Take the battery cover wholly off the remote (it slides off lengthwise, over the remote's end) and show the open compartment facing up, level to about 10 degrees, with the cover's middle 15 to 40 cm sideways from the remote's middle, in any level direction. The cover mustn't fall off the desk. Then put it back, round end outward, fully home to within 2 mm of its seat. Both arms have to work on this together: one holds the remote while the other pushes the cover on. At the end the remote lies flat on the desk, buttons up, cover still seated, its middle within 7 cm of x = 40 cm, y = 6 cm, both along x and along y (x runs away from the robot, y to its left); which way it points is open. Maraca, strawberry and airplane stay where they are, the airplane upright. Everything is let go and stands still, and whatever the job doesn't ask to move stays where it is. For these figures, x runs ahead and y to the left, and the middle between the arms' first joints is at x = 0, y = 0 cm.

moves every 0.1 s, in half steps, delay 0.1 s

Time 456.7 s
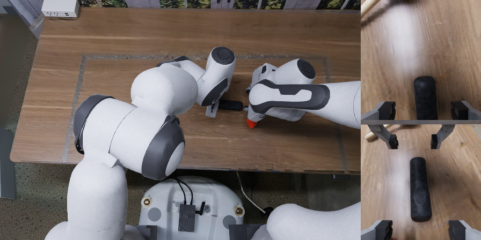C570 R561749363460591507518501598060e610624282 L531752366500600499518501598059e477629290

R510498497
R508500497
R506500496
R502500496
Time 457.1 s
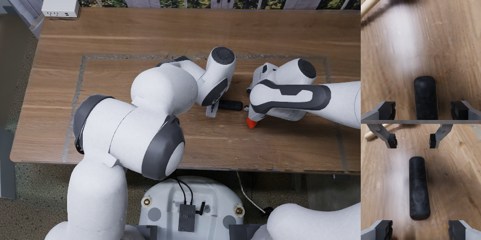C570 R562749363460591507519500598060e611624282 L531752366500600499518501598059e477629290

R502500496
R502500496
hold
hold
hold
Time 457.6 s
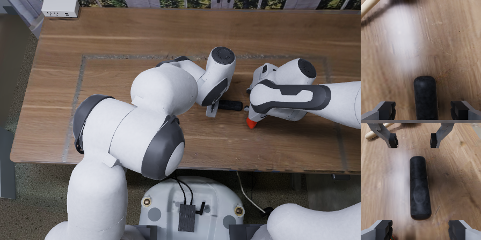C570 R562749363460592507518501598060e611623282 L531751366500600499518501598059e476629290

hold
hold
hold
hold
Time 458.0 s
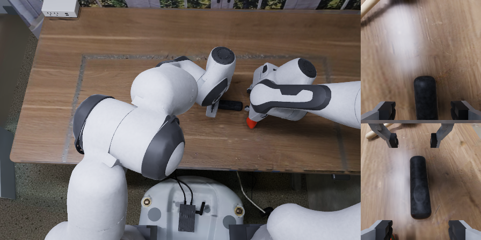C570 R562748363461592506518501598060e611623281 L531752366500600499518501598059e477629290

hold
L504522504500498500500
L508538503500494500500
L508544505502492500500
L513552509502490500500
L513552513502490500500
L513548515504490502500
